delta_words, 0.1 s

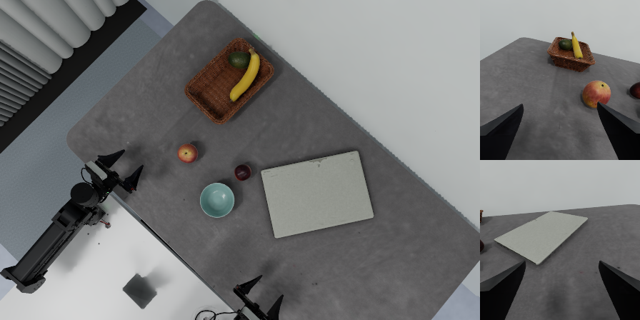R 94 1071 -274, 66 21 72, 72 9 -69, 88. L -363 1083 133, 64 25 73, 77 -21 -60, 88. Camera 1199, 0 99 12, 100 0 0

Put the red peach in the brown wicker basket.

L right 8 down 1 away 1 tipnear 2 cw 1 tipleft 3
